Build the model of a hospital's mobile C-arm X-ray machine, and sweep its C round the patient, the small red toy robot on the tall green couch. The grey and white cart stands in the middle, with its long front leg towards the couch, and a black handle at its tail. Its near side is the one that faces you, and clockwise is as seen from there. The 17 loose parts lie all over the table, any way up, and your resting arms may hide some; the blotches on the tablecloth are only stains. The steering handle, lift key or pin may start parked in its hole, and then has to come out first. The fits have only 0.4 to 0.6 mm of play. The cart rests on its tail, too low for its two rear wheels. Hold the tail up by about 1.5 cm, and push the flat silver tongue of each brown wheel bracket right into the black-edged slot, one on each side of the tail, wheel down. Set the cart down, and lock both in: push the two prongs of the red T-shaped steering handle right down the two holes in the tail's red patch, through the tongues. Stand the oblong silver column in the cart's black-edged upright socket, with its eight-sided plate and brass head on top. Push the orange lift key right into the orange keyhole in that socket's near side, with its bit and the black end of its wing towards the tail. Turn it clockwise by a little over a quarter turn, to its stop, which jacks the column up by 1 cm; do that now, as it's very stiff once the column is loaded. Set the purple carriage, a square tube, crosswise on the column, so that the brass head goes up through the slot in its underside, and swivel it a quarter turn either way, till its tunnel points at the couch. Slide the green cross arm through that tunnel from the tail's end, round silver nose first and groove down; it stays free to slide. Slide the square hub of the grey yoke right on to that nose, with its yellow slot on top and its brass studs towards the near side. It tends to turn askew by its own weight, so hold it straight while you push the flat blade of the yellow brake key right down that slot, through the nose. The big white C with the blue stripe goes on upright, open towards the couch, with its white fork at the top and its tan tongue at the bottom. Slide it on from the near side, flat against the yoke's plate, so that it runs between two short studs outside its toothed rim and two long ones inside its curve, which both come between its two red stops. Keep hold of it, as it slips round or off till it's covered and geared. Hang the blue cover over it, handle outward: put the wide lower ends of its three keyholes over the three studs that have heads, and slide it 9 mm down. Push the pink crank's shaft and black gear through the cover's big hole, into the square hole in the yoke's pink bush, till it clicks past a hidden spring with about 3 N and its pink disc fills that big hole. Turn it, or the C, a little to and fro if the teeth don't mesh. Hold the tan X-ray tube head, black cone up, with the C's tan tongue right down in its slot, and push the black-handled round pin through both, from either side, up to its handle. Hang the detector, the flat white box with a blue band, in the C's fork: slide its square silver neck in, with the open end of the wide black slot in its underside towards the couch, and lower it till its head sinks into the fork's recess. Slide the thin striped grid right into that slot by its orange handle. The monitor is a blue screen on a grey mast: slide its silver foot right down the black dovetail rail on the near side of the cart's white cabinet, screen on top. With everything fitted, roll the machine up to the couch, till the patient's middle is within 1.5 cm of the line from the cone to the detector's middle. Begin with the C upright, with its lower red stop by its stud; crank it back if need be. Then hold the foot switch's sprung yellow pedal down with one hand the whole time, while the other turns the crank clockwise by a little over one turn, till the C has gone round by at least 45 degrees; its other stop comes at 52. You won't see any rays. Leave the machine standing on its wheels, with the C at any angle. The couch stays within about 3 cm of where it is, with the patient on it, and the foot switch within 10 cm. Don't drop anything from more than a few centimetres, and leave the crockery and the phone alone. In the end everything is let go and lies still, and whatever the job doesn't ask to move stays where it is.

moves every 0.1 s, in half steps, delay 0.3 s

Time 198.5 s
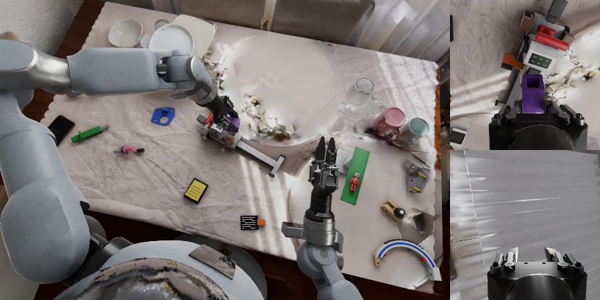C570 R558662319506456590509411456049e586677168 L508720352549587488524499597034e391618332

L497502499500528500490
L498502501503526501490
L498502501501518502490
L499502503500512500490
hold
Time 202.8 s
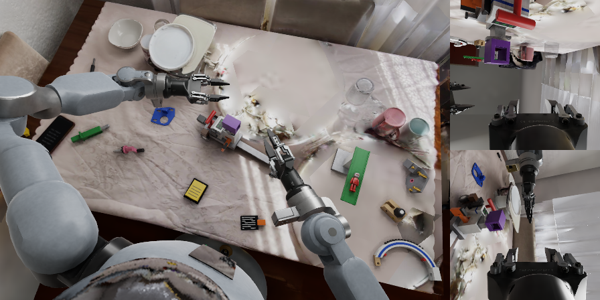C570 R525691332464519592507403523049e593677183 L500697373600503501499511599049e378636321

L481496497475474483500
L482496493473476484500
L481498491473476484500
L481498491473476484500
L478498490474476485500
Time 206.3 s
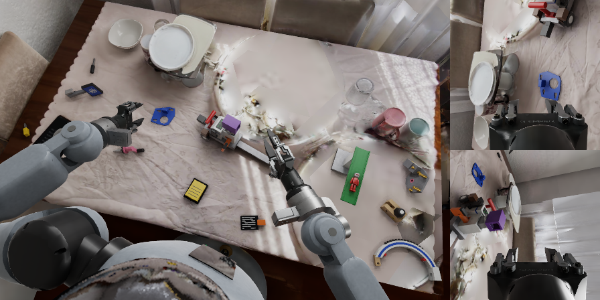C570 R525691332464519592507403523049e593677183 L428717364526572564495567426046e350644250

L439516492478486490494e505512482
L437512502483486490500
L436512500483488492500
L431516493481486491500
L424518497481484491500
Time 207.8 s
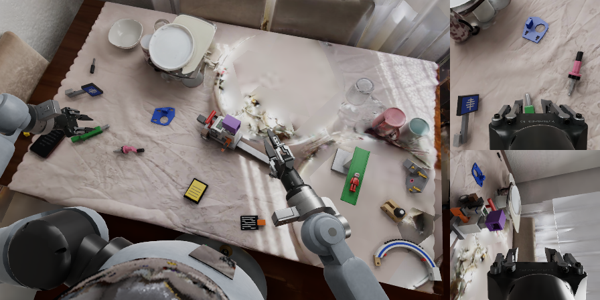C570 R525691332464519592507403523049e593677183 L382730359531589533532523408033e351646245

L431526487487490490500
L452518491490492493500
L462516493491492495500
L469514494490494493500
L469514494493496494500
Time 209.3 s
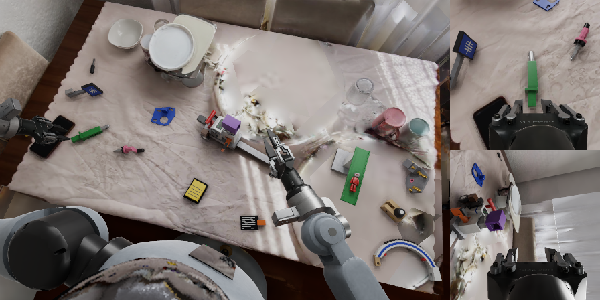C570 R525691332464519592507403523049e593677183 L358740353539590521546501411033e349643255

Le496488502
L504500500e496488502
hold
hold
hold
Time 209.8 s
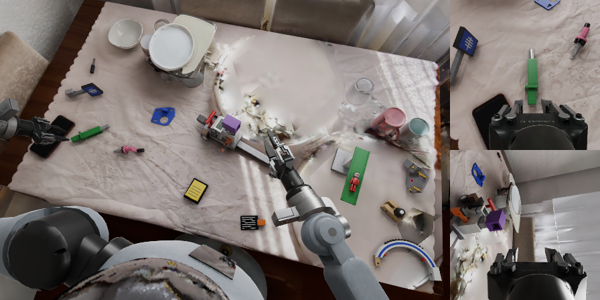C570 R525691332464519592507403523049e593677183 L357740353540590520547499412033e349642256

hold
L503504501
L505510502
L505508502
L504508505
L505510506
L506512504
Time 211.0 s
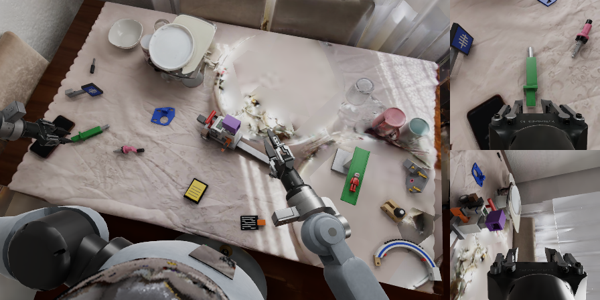C570 R525691332464519592507403523049e593677183 L359745353540590520546499411033e349643258

L504512505
L505512506
L504508505
L504508505
L504512505
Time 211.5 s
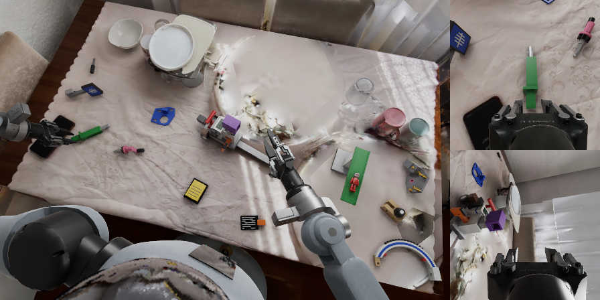C570 R525691332464519592507403523049e593677183 L360748354540590520546499411033e350644259

L505512506
L504510505
L502508505
L502508504
L502504504
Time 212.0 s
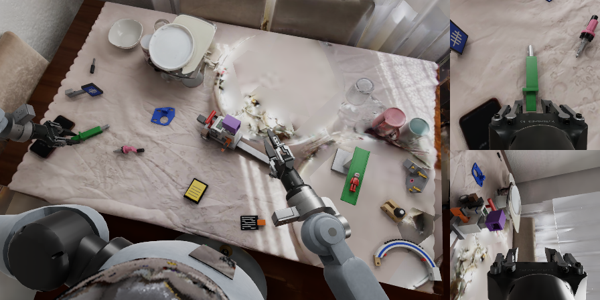C570 R525691332464519592507403523049e593677183 L361751354540590520546499411033e350645260

hold
L500498504503500501467
L500498504503500501467
L501498502500500500478e496492502
L500498500500500500483e497492503
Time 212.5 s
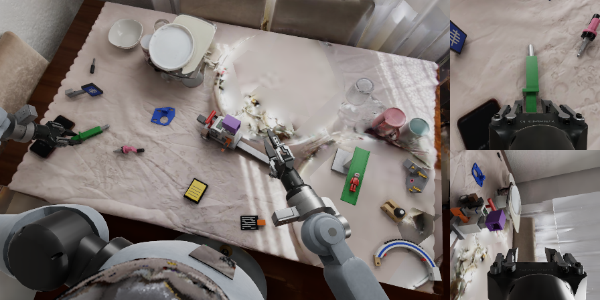C570 R525691332464519592507403523049e593677183 L362752355539590521547500411022e350645260

L500498500500500500483
L500500500500500500483
hold
hold
hold
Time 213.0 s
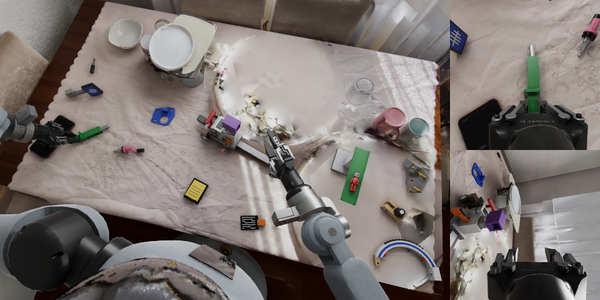C570 R525691332464519592507403523049e593677183 L362752355539590521547500412018e350644260

hold
L501492502
L501484502
L508468503504502498490
L515456504506502499490
L535446509515508500490
L555438515523514498490
L566446515527516497490
L566454516528516499490
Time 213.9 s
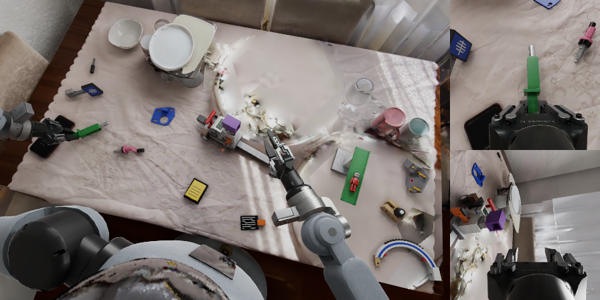C570 R525691332464519592507403523049e593677183 L364744356540588525545505411018e350643255

L556466512523512498490
L559468515523512498490
L565468517527514497490
L558472513523514497490
L556476512523514498490
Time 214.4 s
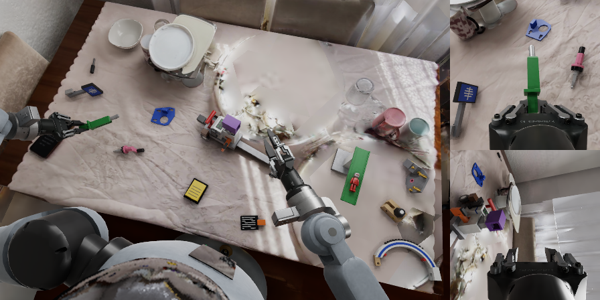C570 R525691332464519592507403523049e593677183 L378734359544581538535523409018e351645245

L565474517528514499490
L555480510521512497490
L558480512521512497490
L562478516528514499490
L557482510521512497490
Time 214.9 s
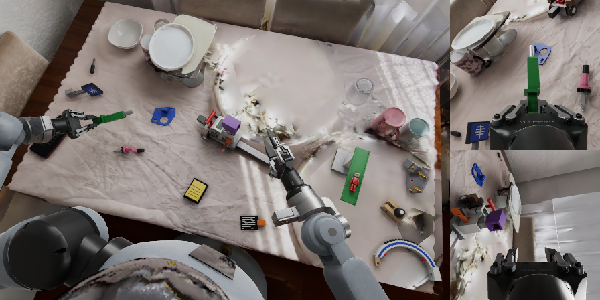C570 R525691332464519592507403523049e593677183 L393727363552570549524544413018e353649239

L555482510521512497490
L563478518528516499490
L553484511521512497490
L553484511523512497490
L564482515530514498490
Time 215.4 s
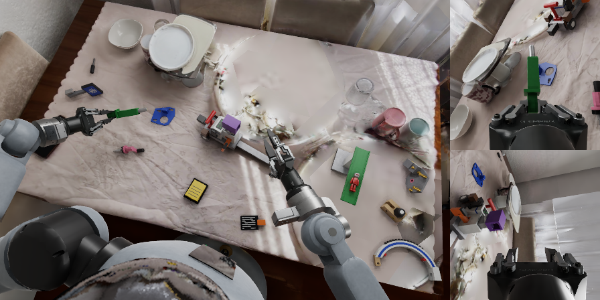C570 R525691332464519592507403523049e593677183 L406723367558559556515560422018e356654236

L552488509521510497490
L553486511521512497490
L562484516528514499490
L551490512521510497490
L549490511520510496490
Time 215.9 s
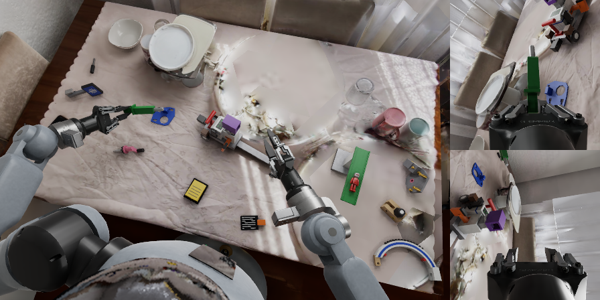C570 R525691332464519592507403523049e593677183 L420719370565545561508575435018e359661236

L558488518527514497490
L547494512521512497490e504516524
L546494515521510497490e500508529
L557494516526514499490
L550498508519512498490
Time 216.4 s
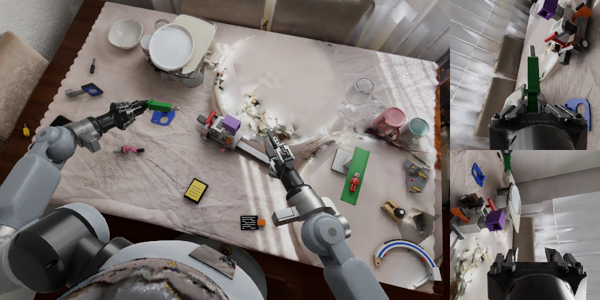C570 R525691332464519592507403523049e593677183 L436716373574529561504589454018e364670240

L546498515521510497490
L558500518528512499490e501508552
L547500512519510498490e482486554
L542510512518512501490
L550510515523512498490
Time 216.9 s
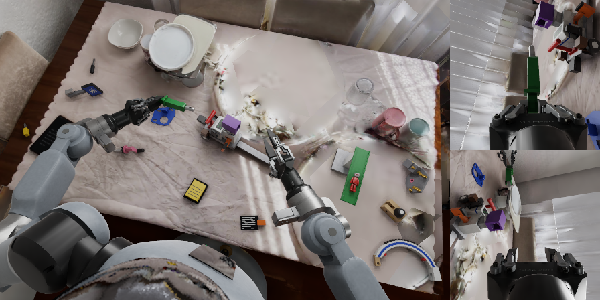C570 R525691332464519592507403523049e593677183 L450714377581514557501597475018e367675248

L545508513520510496490e505504555
L533510510514506498490e490484555
L529514507512506503490
L529510502509506500490
L519506504508504499490e498490534
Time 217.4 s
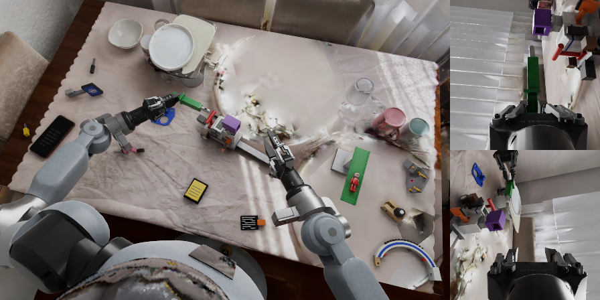C570 R525691332464519592507403523049e593677183 L462715379586504550500600493018e367676261

L511504504e487478534
L509506500
L513502499
L514500498503500501490
L514498498e494486520
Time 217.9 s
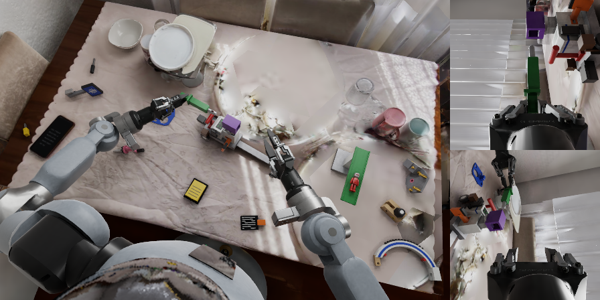C570 R525691332464519592507403523049e593677183 L467717379588501547500600498018e367674268

L512498497e488480523
L511498495
L507496497
L502496499
hold
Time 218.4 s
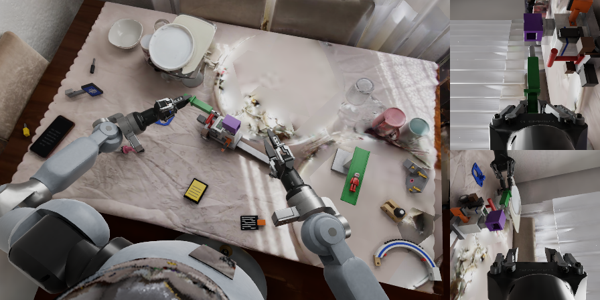C570 R525691332464519592507403523049e593677183 L470717378588501547499600499018e366672270

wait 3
L501498497
L502498495
L505498491
L505498491
L507500490e493488510
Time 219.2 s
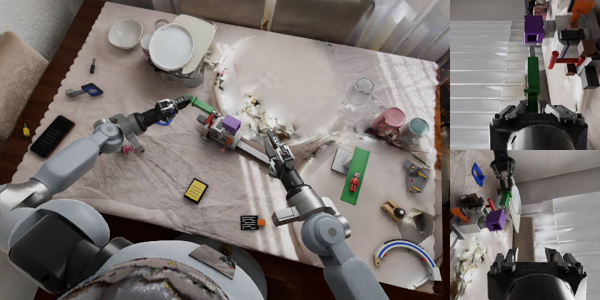C570 R525691332464519592507403523049e593677183 L470717377588501547499600499018e365671270

L508500492e492488512
L509502491
L510500493
L507500497
L504500498
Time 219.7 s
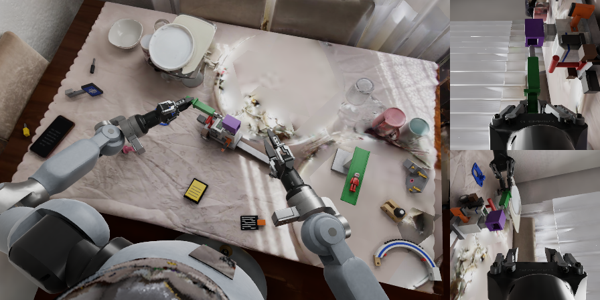C570 R525691332464519592507403523049e593677183 L471717376588501547499600500018e364670271

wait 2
L501502497
L503502497
L506502495
L509502491
L511502491
L513502490
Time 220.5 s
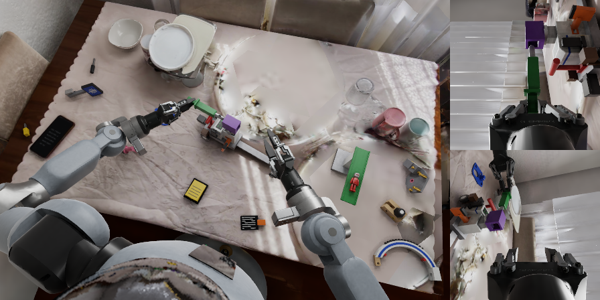C570 R525691332464519592507403523049e593677183 L473716375588501547500600499018e364670271

L510502493
L509500491
L511500491
L510500493
L510502493
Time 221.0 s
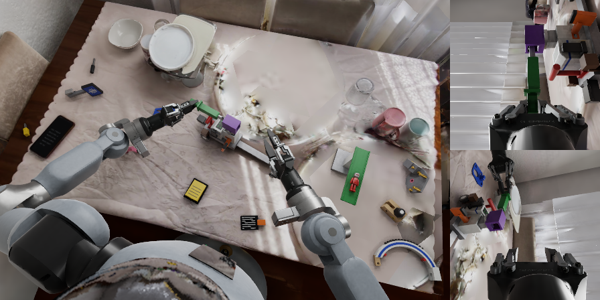C570 R525691332464519592507403523049e593677183 L475717373588501547500600499018e365671270

L512502492
L512500492
L510498493
L512498492
L510500493
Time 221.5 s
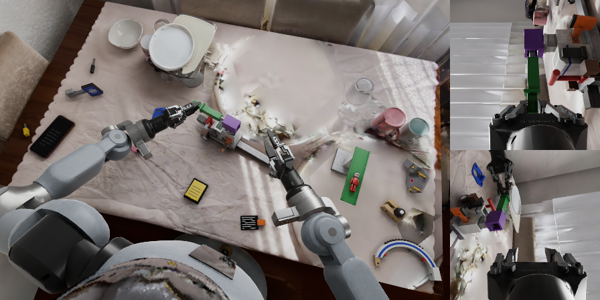C570 R525691332464519592507403523049e593677183 L478717371588501547500600499018e365672269

L508500494
L507500497
L507500497
L506500495
L505498498
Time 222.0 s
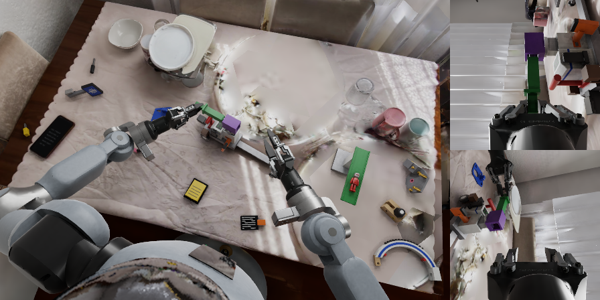C570 R525691332464519592507403523049e593677183 L479717370588501547500600499018e365672269

L507500497
L510502493
L512500492501502497490
L515498493
L513502494
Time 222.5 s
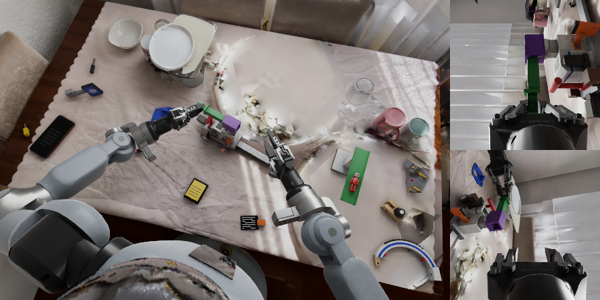C570 R525691332464519592507403523049e593677183 L481717370588501547499600499018e366673268

L513500494
L514500492e501500506
L512498492
L514500492
L516500491
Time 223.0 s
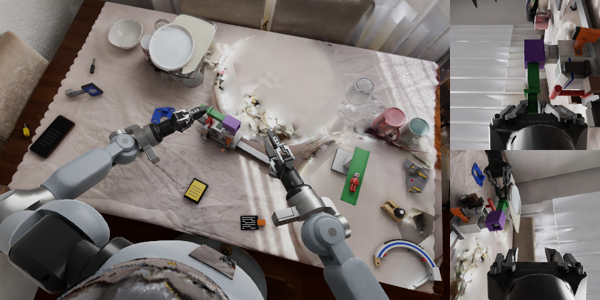C570 R525691332464519592507403523049e593677183 L484717368588500547501600500018e367674268

L515500489
L515498489
L517500488
L515500489
L515500489
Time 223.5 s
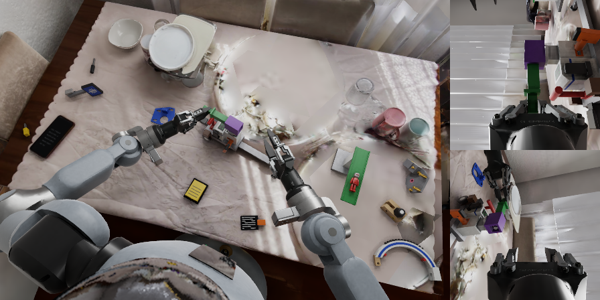C570 R525691332464519592507403523049e593677183 L486717367588500547501600500018e367674268

L517500488
L517500488
L517500488
L516500491
L512498492
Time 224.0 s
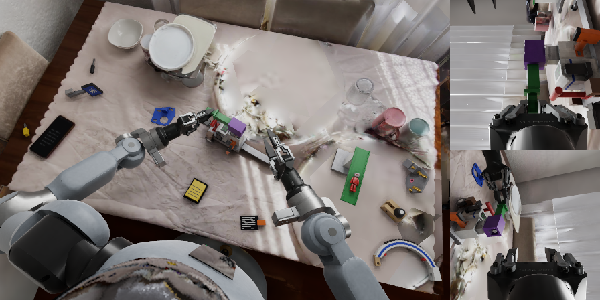C570 R525691332464519592507403523049e593677183 L489717365588500547501600500018e368676267

L512498492
L514498492
L512498492
L512498492
L514498492
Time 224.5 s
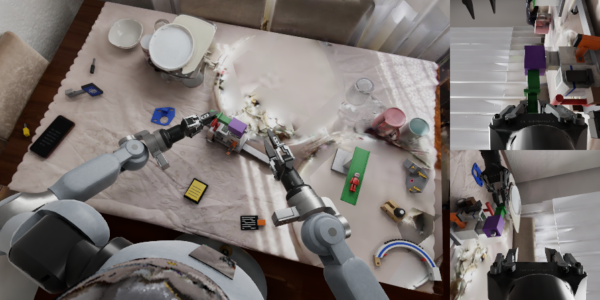C570 R525691332464519592507403523049e593677183 L492717363588500547501600499018e369677267

L512498492
L507498497
L505498498
L505498498
L504498498
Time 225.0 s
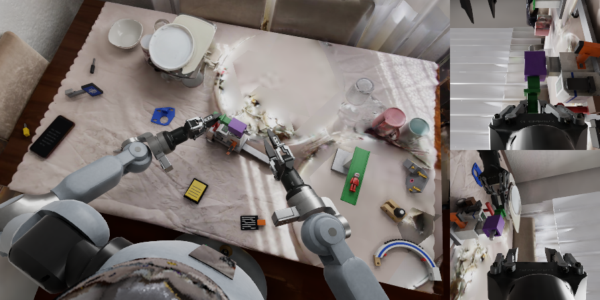C570 R525691332464519592507403523049e593677183 L494717361588500547501600499018e369677266

hold
hold
L504500498500502500490
L506500495
L510500493503502501490
L512500492
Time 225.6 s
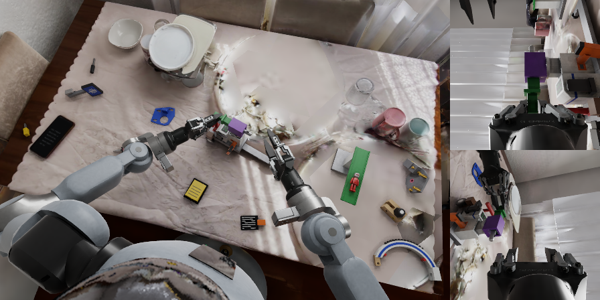C570 R525691332464519592507403523049e593677183 L495717361589500546501600500018e370678266

L508500494
L508500494
L510500493
L510500493
L508500494
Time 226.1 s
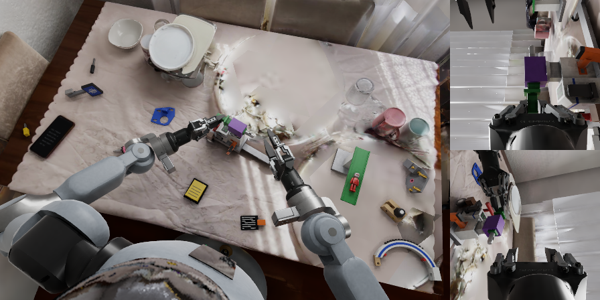C570 R525691332464519592507403523049e593677183 L497717360589500546500600501018e370679266

L508500494
L508500494
L507500497
hold
hold
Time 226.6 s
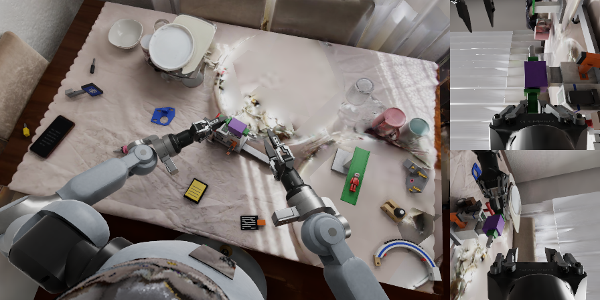C570 R525691332464519592507403523049e593677183 L500717358589499546500600501018e371679266

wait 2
R511500500499504498500
R523500497497506499500
R545498493493512499500
R567498492488516497500
R548494494492512497500
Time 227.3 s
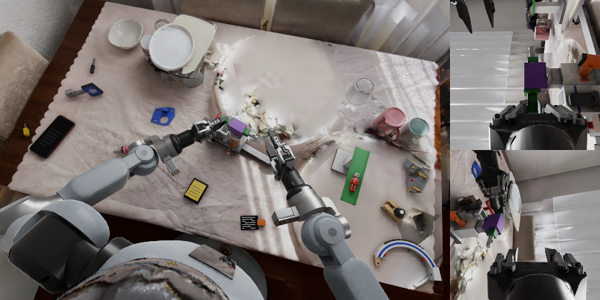C570 R527691332466519592507403523049e594676182 L500717358589499546500600501018e371680266

R550496495492512497500
R562502492488514499500
R577500492488518497500
R546498495494512496500e500494489
R542502496495510498500e498498490
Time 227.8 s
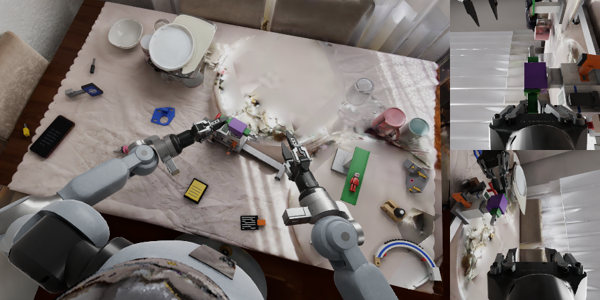C570 R540691331477528593509405531049e596672180 L500717358589499546500600501018e371680266

R558512492488514499500
R576512493488518497500
R547504497493512499500
R547506497495512498500
R563512494489516496500
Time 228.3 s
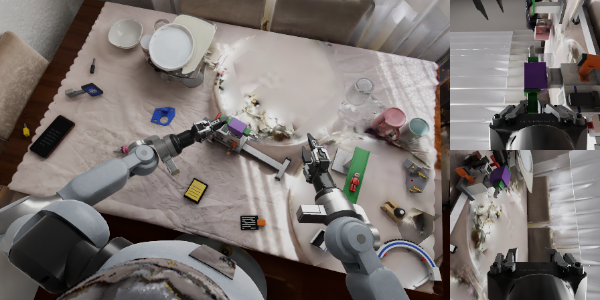C570 R555694329490537592511408538049e598669177 L500717358589499546500600501018e371680266

R576516493487518495500
R545504498495510498500e492508497
R547508497493510499500e489514496
R560518493488516499500
R576518494488520497500
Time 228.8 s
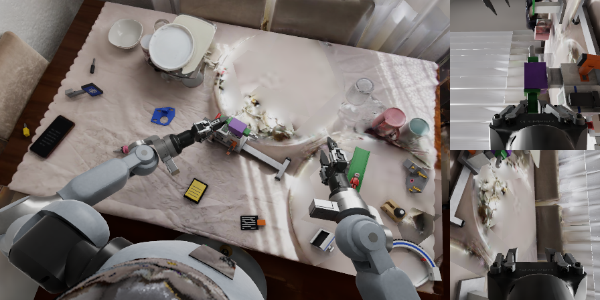C570 R571696328503545589514411544049e599667176 L500717358589499546500600501018e371680266

R547506497495510498500
R549506498495510498500e492514501
R563516494490516498500e488520508
R571522492488518499500
R544514496493510499500
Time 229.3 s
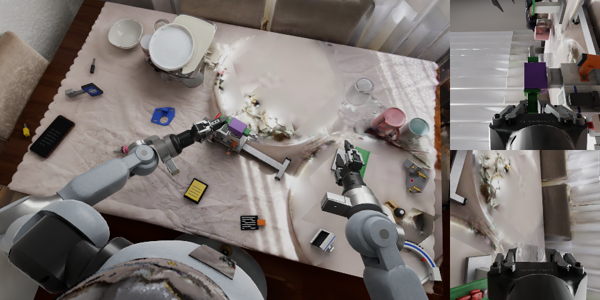C570 R584700326513553584518415550049e598668177 L500717358589499546500600501018e371680266

R549508498494512496500e491518510
R563518494489516496500e488524516
R572522494488518499500
R545512498493512499500
R548510499495512498500e487522515
